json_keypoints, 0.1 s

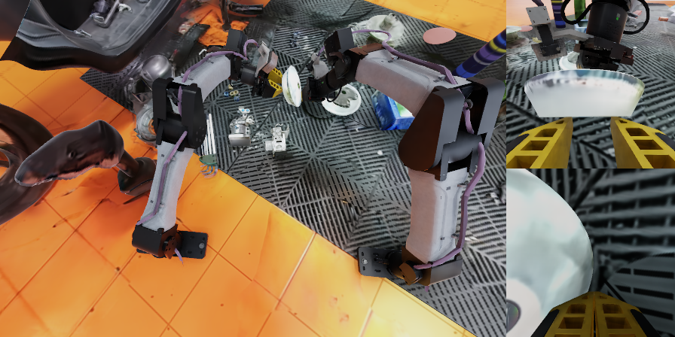R 521 -71 11, 24 40 -89, 28 -90 -33, 0. L 525 26 65, -8 -96 -26, -100 7 3, 35. Camera 73 59 560, 29 6 -95, 8 -100 -4
{"right": {"points": [491.6, -118.9, 117.7, 517.7, -62.2, 14.7, 523.3, -80.2, 8.1]}, "left": {"points": [534.6, 141.1, 96.8, 498.0, 27.7, 66.0, 552.6, 23.8, 64.1]}}

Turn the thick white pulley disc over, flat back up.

{"right": {"points": [490.0, -119.5, 119.7, 516.6, -64.2, 16.1, 522.1, -82.3, 9.7]}, "left": {"points": [535.1, 141.0, 99.6, 500.4, 27.7, 66.9, 553.8, 24.2, 66.0]}}
